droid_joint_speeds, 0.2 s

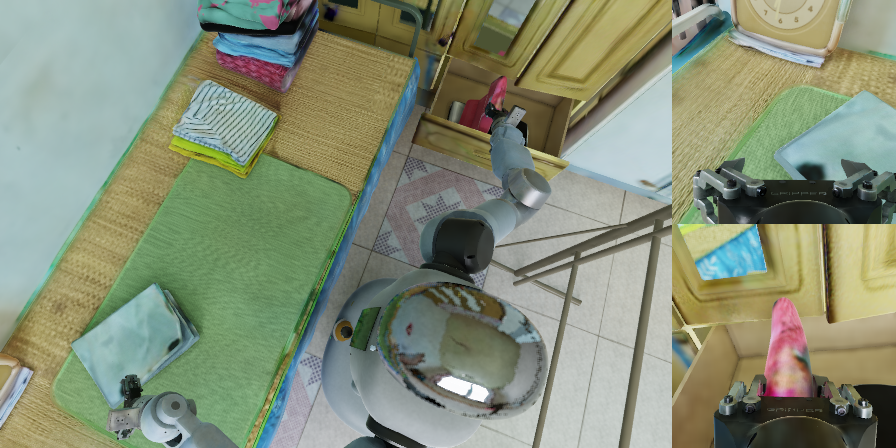R joints -97 47 69 32 88 1 -3, -93 -995 -30, 14 -83 -53, -98 -4 -19, 45. L joints 38 -50 -8 -93 -80 36 -56, 628 401 115, 67 27 -69, 39 -92 2, 103. Camera 144 50 1233, 11 -28 -95, -93 -37 0

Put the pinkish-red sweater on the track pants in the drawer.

[0.17, -0.03, -0.05, -0.45, -0.01, 0.02, -0.32, 1.00, -0.39, -0.06, 0.29, 0.40, -0.11, -0.15, -0.08, 0.00]
